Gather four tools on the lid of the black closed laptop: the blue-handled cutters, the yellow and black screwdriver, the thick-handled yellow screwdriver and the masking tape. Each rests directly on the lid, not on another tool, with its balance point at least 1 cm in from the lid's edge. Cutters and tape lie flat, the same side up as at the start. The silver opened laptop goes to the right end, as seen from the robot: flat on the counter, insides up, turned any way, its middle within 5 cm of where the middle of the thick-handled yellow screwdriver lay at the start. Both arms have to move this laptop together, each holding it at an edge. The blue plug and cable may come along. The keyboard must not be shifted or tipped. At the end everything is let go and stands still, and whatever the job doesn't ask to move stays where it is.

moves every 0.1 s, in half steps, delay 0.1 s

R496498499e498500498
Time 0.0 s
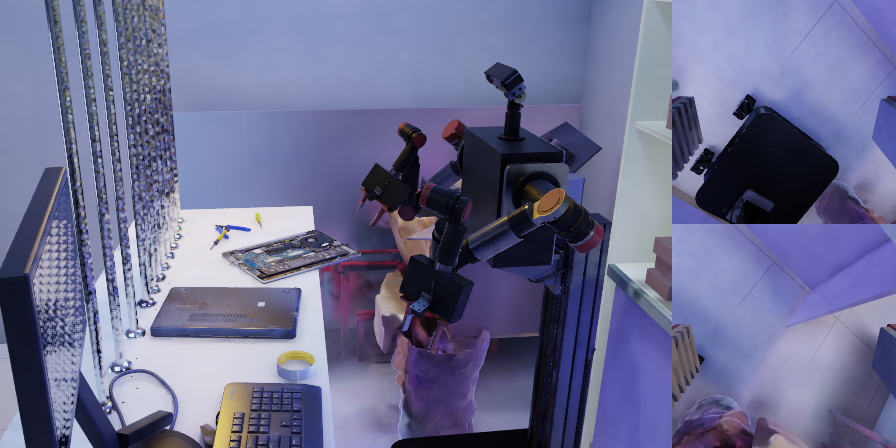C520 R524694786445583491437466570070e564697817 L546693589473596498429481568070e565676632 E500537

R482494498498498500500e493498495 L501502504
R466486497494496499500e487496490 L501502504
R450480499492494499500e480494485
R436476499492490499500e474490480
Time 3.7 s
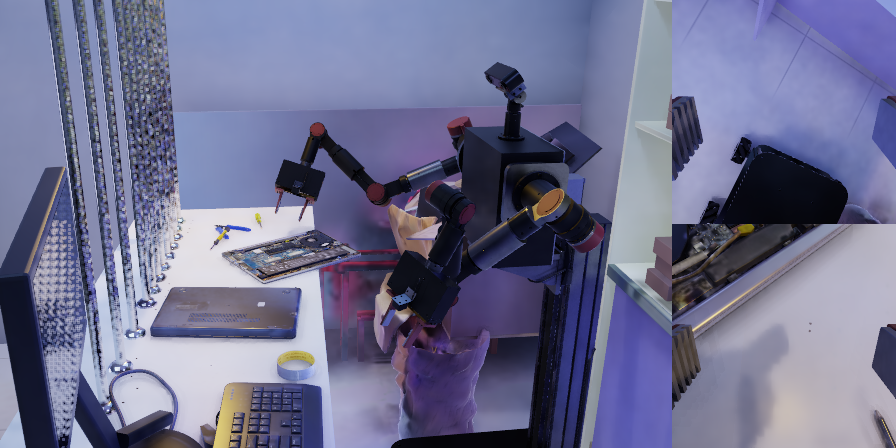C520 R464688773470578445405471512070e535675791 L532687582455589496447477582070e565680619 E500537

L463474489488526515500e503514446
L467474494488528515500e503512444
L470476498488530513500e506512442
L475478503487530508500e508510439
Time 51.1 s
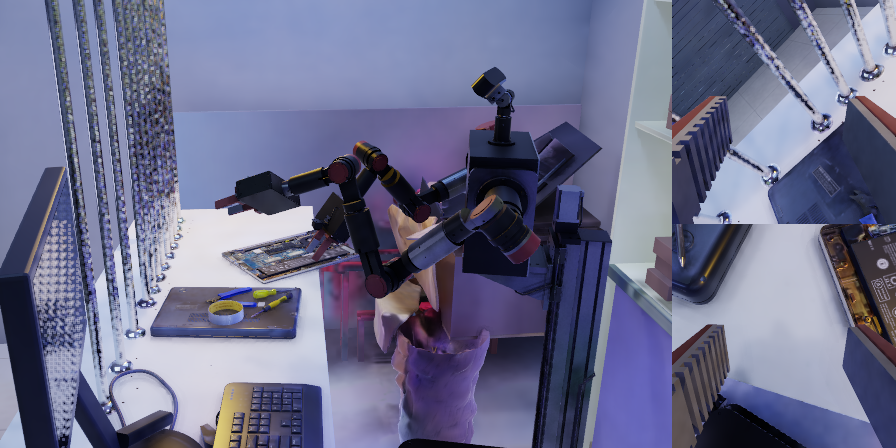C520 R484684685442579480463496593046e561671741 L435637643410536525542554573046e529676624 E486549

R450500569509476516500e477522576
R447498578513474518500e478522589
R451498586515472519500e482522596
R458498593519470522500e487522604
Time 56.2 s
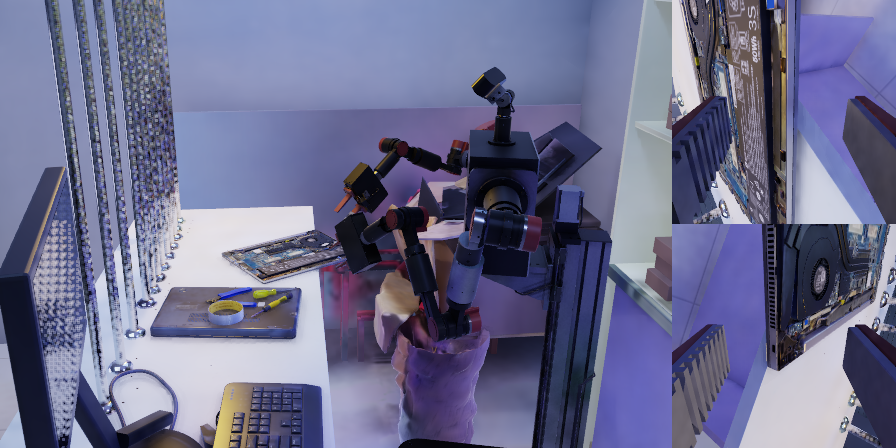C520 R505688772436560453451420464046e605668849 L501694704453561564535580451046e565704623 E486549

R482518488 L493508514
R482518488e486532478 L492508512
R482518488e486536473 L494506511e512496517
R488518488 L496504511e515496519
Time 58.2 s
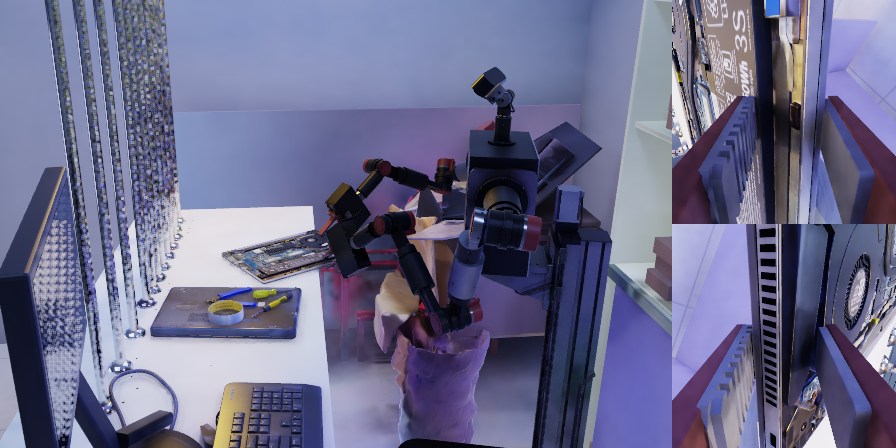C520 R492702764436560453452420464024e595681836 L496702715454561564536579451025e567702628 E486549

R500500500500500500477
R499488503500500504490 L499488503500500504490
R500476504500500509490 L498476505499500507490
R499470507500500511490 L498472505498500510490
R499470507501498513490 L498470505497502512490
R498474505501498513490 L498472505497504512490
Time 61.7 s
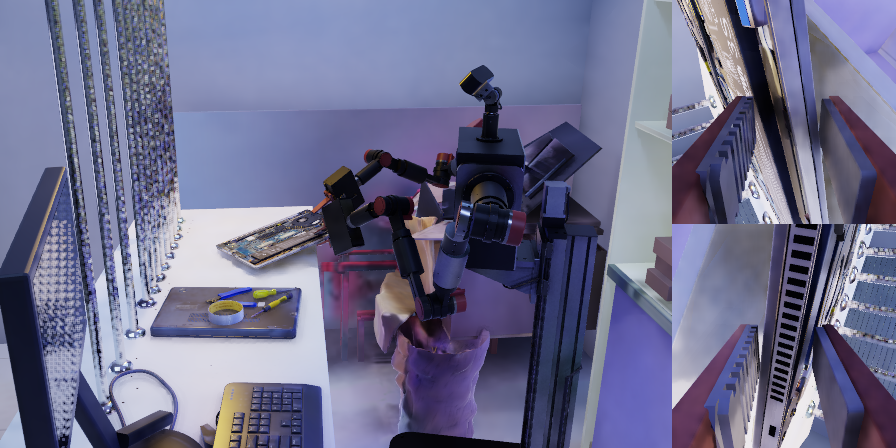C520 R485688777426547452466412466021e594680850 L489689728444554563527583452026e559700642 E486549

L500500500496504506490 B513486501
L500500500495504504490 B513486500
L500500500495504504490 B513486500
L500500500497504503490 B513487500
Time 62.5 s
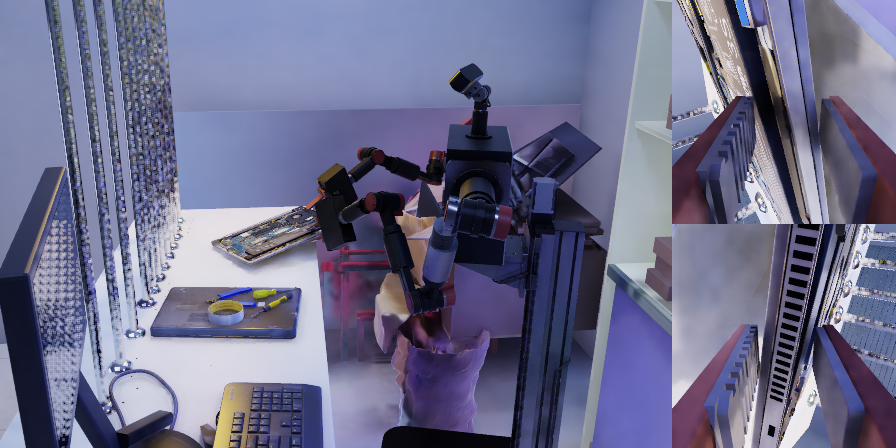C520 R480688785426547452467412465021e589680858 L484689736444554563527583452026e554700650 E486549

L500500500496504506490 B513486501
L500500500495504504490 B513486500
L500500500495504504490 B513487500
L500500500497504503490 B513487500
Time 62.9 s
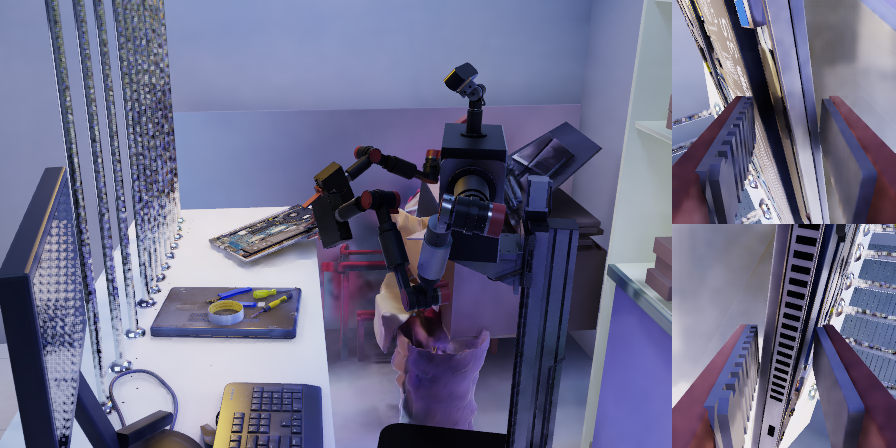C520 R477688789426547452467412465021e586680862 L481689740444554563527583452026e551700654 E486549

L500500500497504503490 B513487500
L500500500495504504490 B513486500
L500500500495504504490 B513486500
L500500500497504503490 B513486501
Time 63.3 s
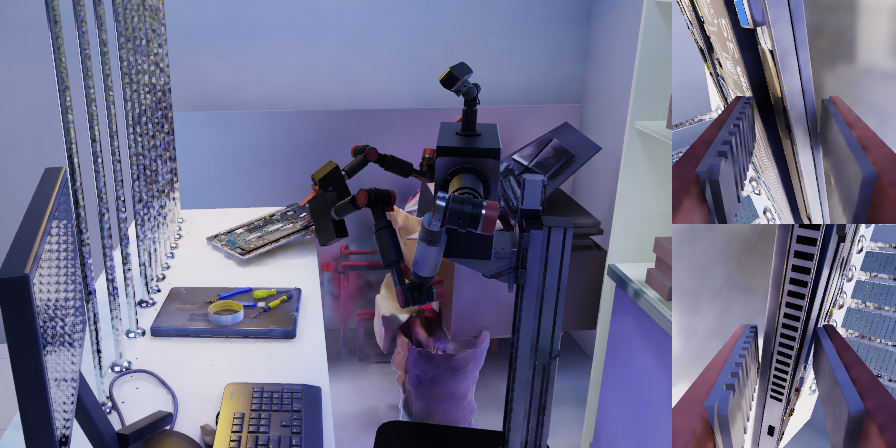C520 R475688793426547452467412465022e584680867 L478689744445554563527583452026e548700658 E486549

L500500500497504503490 B513486500
L500500500495502504490 B513487500
L500500500495502504490 B513487501
B513487501
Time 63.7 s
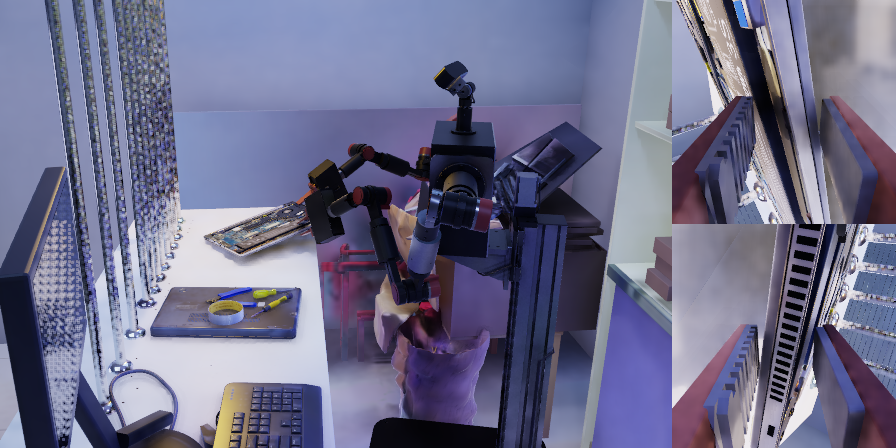C520 R472688797426547452467412465022e581680871 L476689749444554563527583452026e546700663 E486549

B513487500
B510490500
B507493500
hold
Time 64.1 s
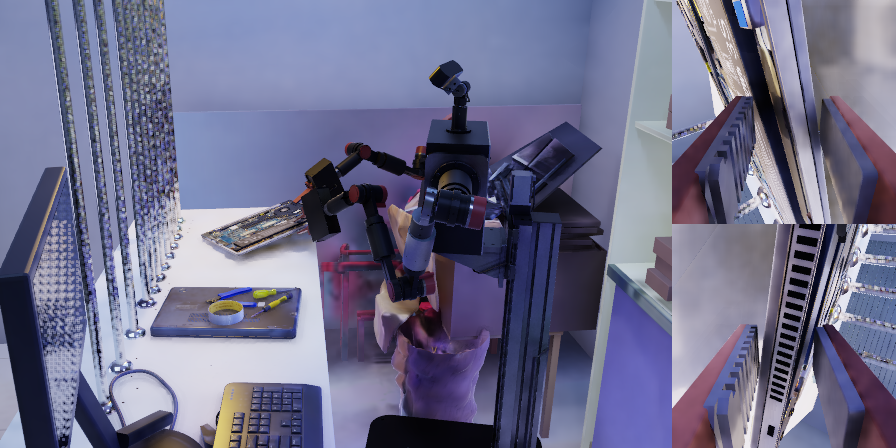C520 R469688801426547452467412465022e579680874 L473689752444554563527583451026e543700666 E486549

hold
hold
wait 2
R503500507498508501490 L491500510499510503490
R507502516498514501490 L485498520499516503490
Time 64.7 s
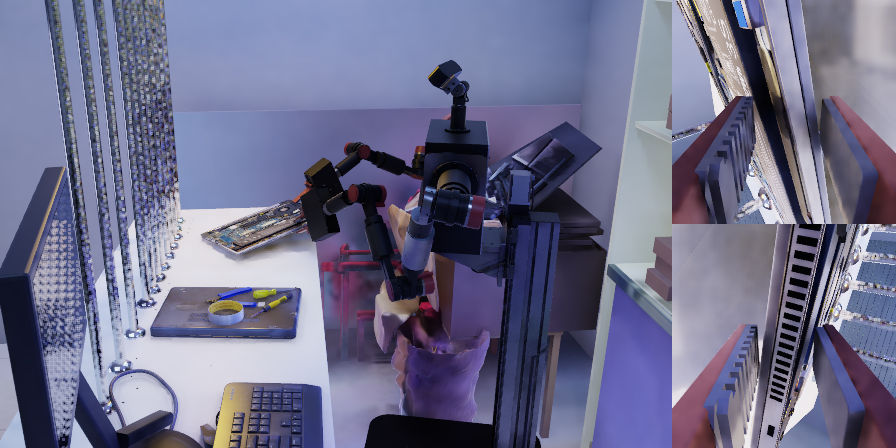C520 R469688802426547453466412465022e579680875 L472689753445554563526583451026e542700667 E486549

R509502520500514500490 L484498523497516503490
R504500514500508500490 L491498515499510503490
R503498512500508500490 L489498516499510503490
R507500516499512498490 L485500520499514503490
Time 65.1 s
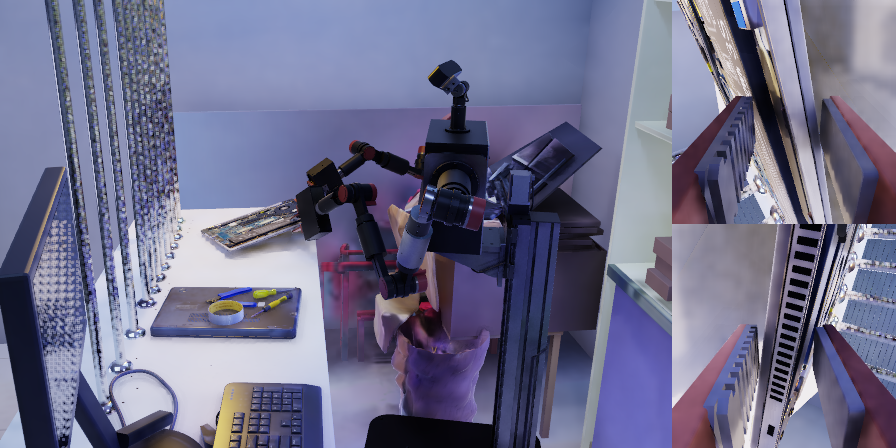C520 R470689806422547459464412469022e581680876 L469689757450554567521583449027e538698666 E486549

R509500520499514498490 L484498523499516503490
R506500513500510500490 L491498515499510503490
R505500511498510501490 L489498516501510502490
R507500516498512501490 L486500522501514502490e464486488
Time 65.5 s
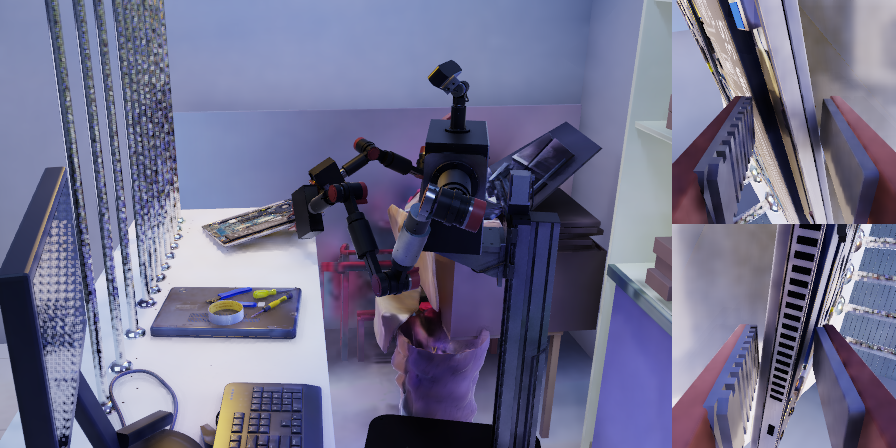C520 R471689809419547466461412472022e583680876 L466689760455554571516583447027e533696666 E486549

R509500520499514498490 L484498523500516500490e457482486
R505500511499510498490 L490498513500510500490
R503500512498510501490 L490496513501508502490
R507500516498512501490 L486498522500512500490
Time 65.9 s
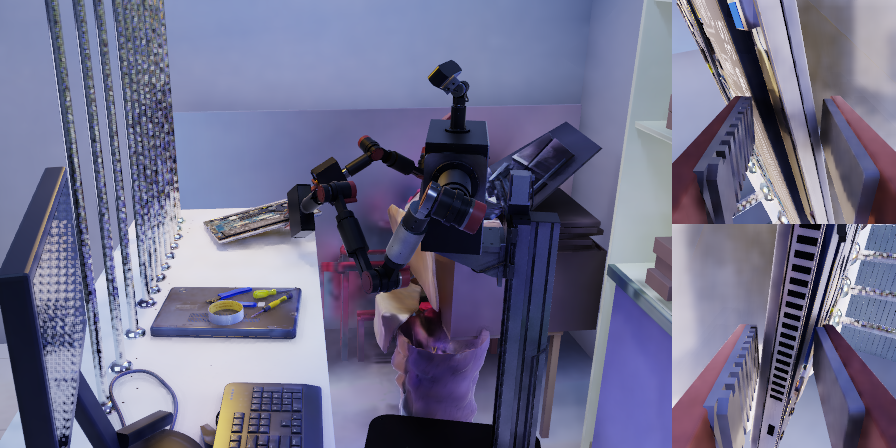C520 R473689812416547472459413475022e584681876 L464689764461554575510583445027e527693664 E486549

R509500520497514499490 L483498525500514500490
R504500514500510500490 L490496513502508499490
R502504510499510498490 L490502513501508497490
R503508512498512495490 L487508519499510494490
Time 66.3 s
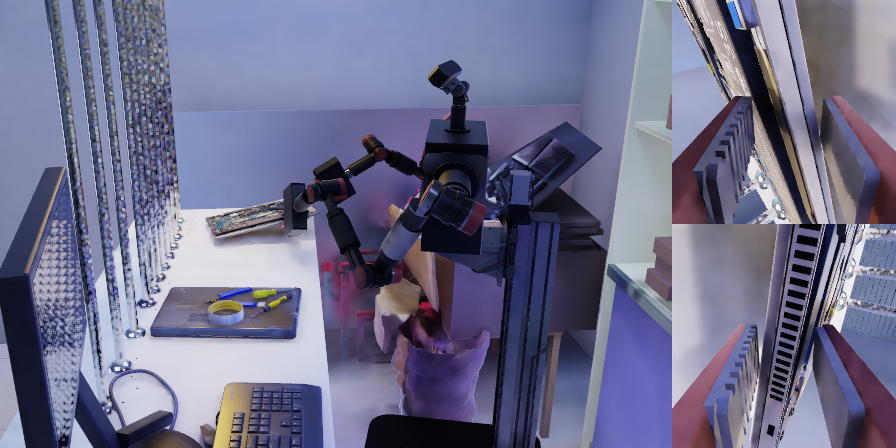C520 R474689815415547479457412478022e585681876 L461689768468554578505583445027e522689664 E486549

R504510514496512495490 L483506521499510494490
R502510514496512495490 L483504521500508491490
R503516512496512491490 L488512516501506487490
R502522510494510487490 L490518513498502481490
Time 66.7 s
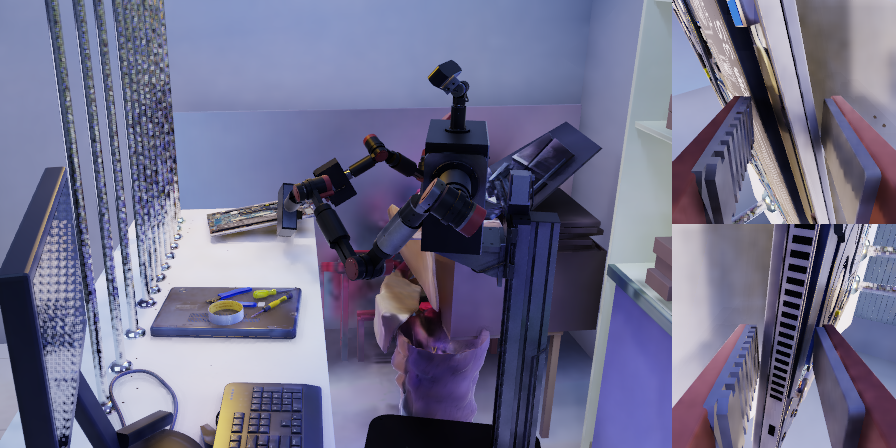C520 R475691818415551485452414483022e584682875 L458691771476556580499582442028e517684665 E486549

R501522508493508488490 L491522510498496477490
R500524504492506486490 L496522506500490471490
R502530499491502484490 L501526502500484465490
R500524500492502486490 L502524499501478462490
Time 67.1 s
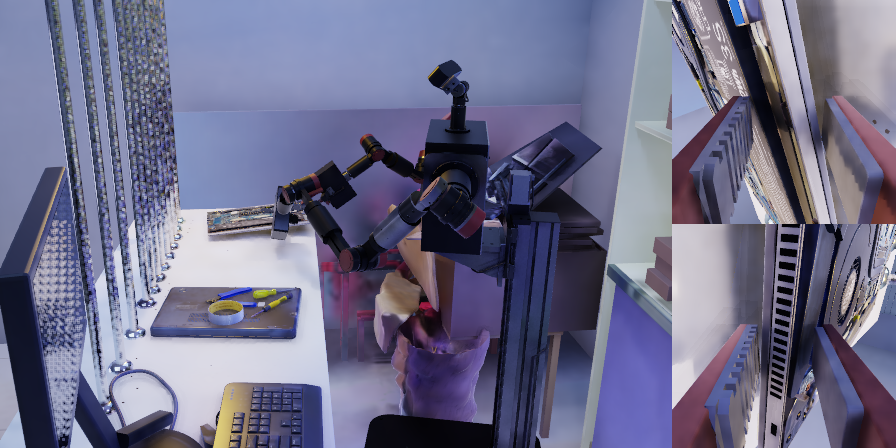C520 R475696819420558486444418487021e581683873 L456696773482559579492579439028e514679667 E486549

R498512501495502493506 L501520502502476460490
R498504501 L502518504502476460490
R498502501497504499514 L502516505504476459514
R496498500495504498511 L501516506503476462509
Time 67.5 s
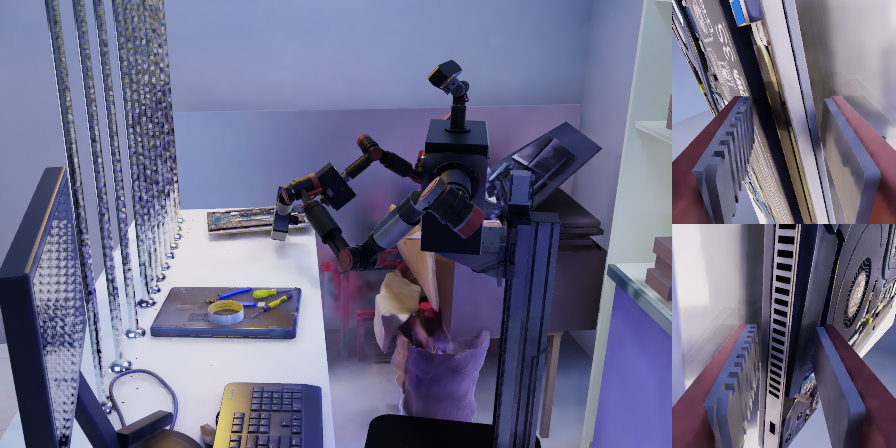C520 R475698819422561486441421487025e581683873 L456696774483560578491578438028e513679667 E486549

R506498499493504499505 L501518497501478462507
R517502503 L501518488501480467500e490498487
R521502504 L503506481504484474500e492506482
R520504506 L501502478504484479500
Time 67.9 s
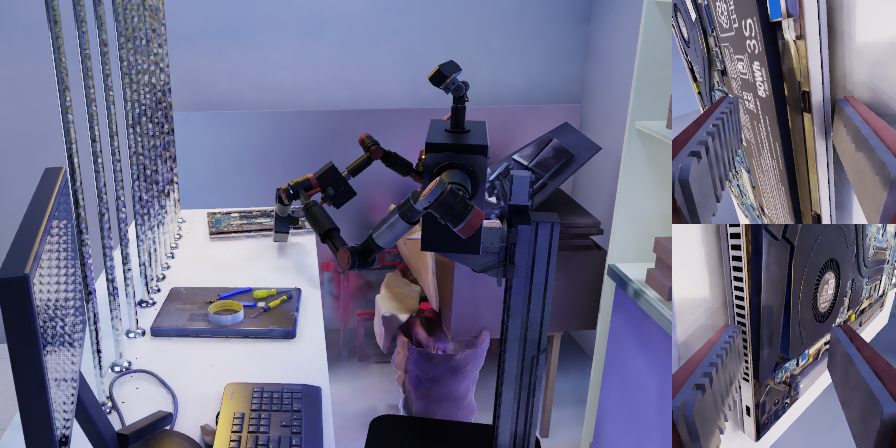C520 R476697819421560485442420488034e582683874 L457697773486561578497578438037e512678666 E486549

R512502503 L502504486504482479500
R512492503497504499513 L501492487504482479509
R515482504497504499513 L502484484503484477509
R515480504497502499506 L503480483503484477505
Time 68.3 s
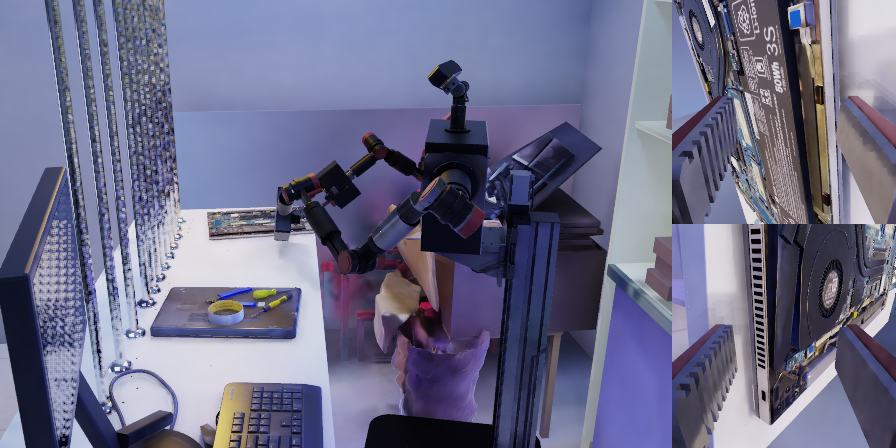C520 R479696820421560485441420488043e584682875 L458695771486560579497579439043e512680664 E486549

R515480504 L502478484504482479500
R516478506 L502478484504482479500
R513482505 L502484486504484479500
R507494501 L501494493504484479500
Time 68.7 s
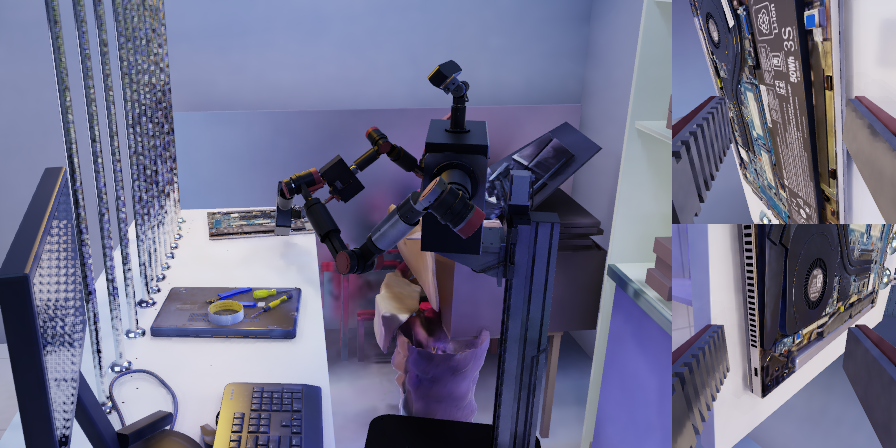C520 R482691820421560485442420487046e584680877 L459690768486560579497579439046e511679663 E486549

L498500496504482479500
L499504498503482477500
L499504498503484477500
L499502498502484479500
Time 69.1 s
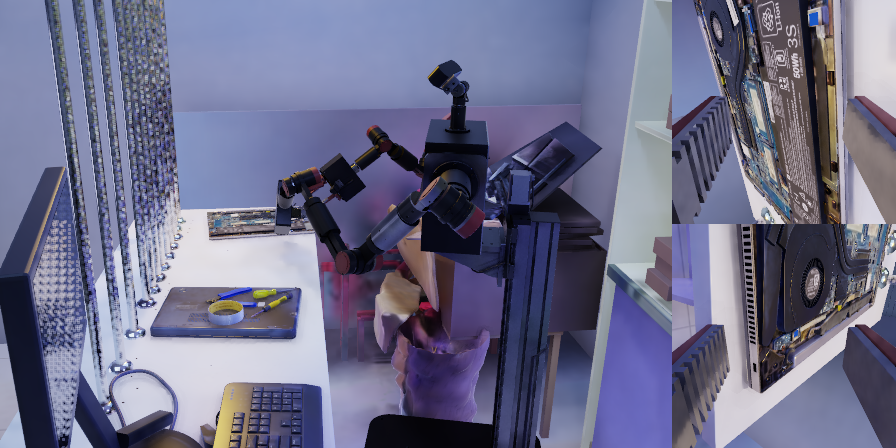C520 R483690821421560485441420488046e584680877 L459689767486560579497579439046e511679663 E486549

L499502498502484479500
L499502498503486481500
L500500500502488486500
L500502500501492488500
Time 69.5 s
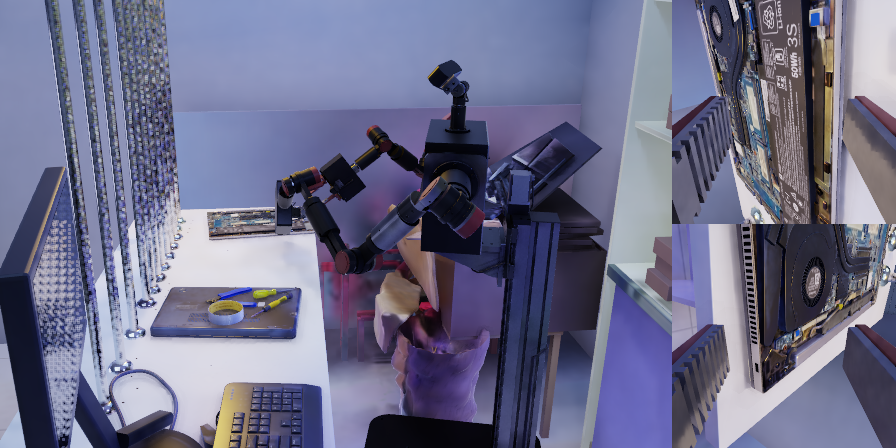C520 R483690821421560485441420489046e584680877 L459689767486560578504580439046e511679663 E486549

L500502500501494493500
L500500500500496496500
hold
hold
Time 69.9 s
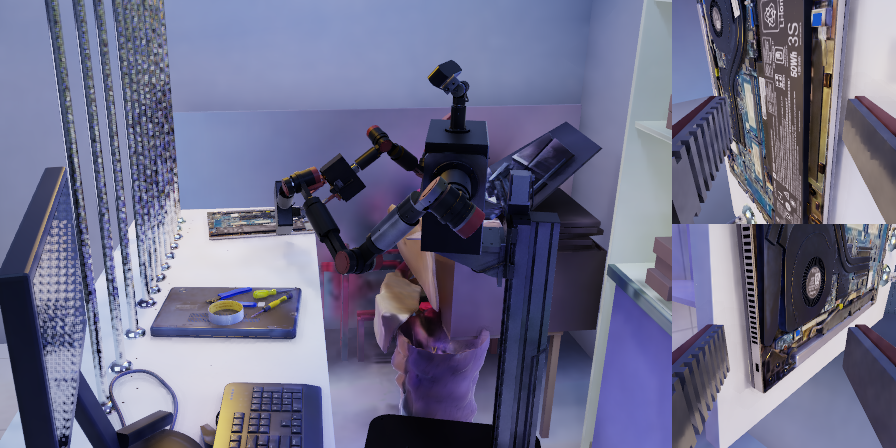C520 R483690821421560485441420489046e584680877 L459689767486561578508579440046e511679663 E486549

hold
hold
hold
hold
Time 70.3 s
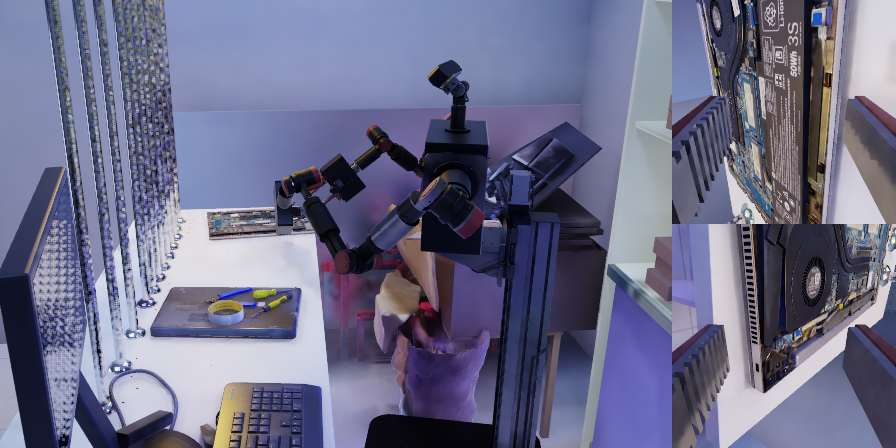C520 R483690821421560485441420489046e584680877 L459689767486561578509579440046e511679663 E486549

hold
hold
hold
hold
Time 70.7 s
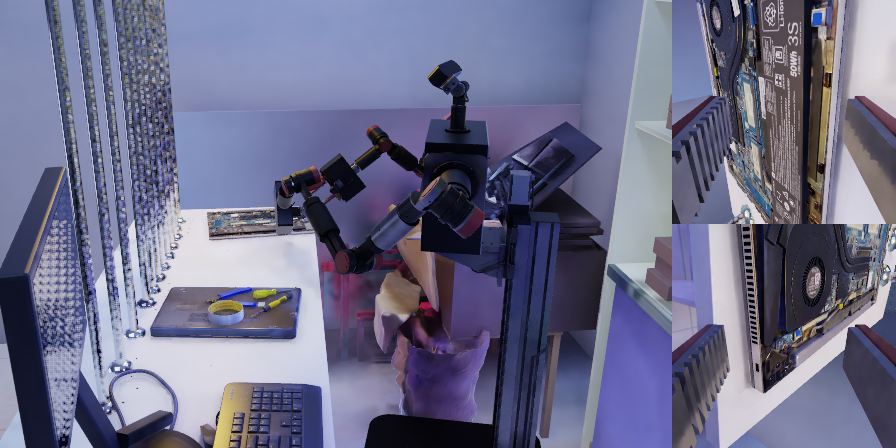C520 R483690821421560485441420489046e584680877 L459689767486561578509579440046e511679663 E486549

hold
hold
hold
hold
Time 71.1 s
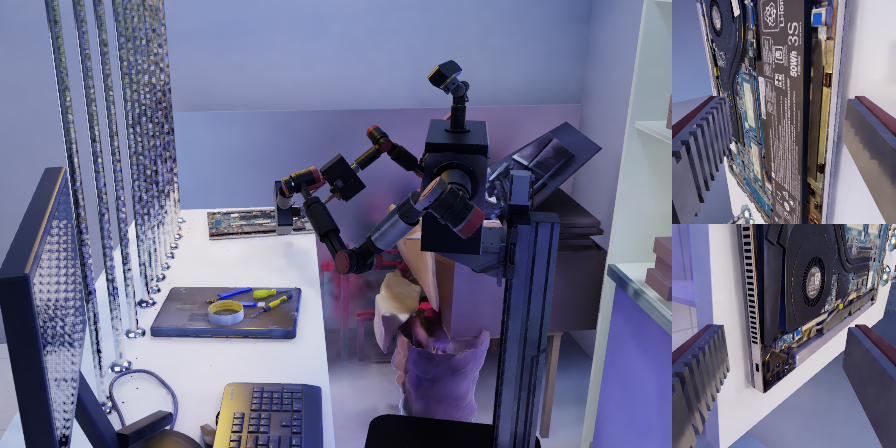C520 R483690821421560485441420489046e584680877 L459689767486561578509579440046e511679663 E486549

done
